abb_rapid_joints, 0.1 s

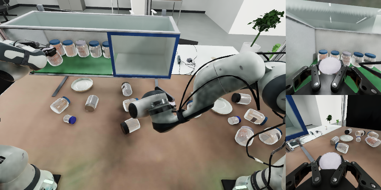R joints 39 31 29 -107 -66 88 145, 431 -152 187, 59 -64 -49, -75 -66 -4, 72. L joints -5 -1 17 -128 -155 147 155, 687 649 391, 99 -2 -12, -1 -100 9, 71. Camera -144 34 822, 71 -1 -71, 2 -100 3
T_ROB_R: MoveAbsJ [38.6,31.2,28.6,-106.6,-66.2,87.9,145.1], vmax, fine, tool0;
T_ROB_R: g_MoveTo 71.6;
T_ROB_L: MoveAbsJ [-4.8,-1.4,16.8,-128.4,-154.6,147.1,155.2], vmax, fine, tool0;
T_ROB_L: g_MoveTo 71.2;

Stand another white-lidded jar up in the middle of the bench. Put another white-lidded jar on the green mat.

T_ROB_R: MoveAbsJ [43.4,39.9,25.9,-98.4,-73.9,85.1,142.4], vmax, fine, tool0;
T_ROB_R: g_MoveTo 61.3;
T_ROB_L: MoveAbsJ [-3.9,6.6,17.7,-116.1,-154.6,155.2,154.0], vmax, fine, tool0;
T_ROB_L: g_MoveTo 61.0;
